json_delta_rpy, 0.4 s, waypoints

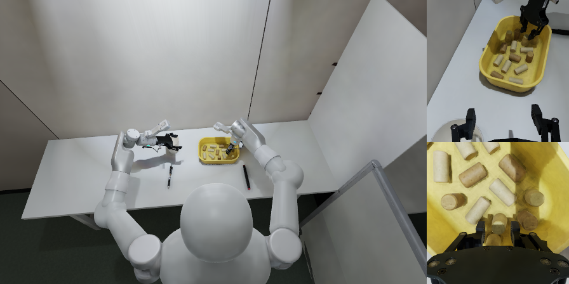R 593 -125 60, 12 14 -98, 74 -68 -1, 30. L 592 169 187, 27 -77 -58, -95 -33 0, 71. Camera -112 7 1248, 55 -3 -84, -6 -100 -1

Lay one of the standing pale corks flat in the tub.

{"right": {"position": {"x": 2.1, "y": -1.4, "z": -23.2}, "rotation": {"roll": -1.1, "pitch": 0.1, "yaw": 0.8}, "grip": 0.41}}
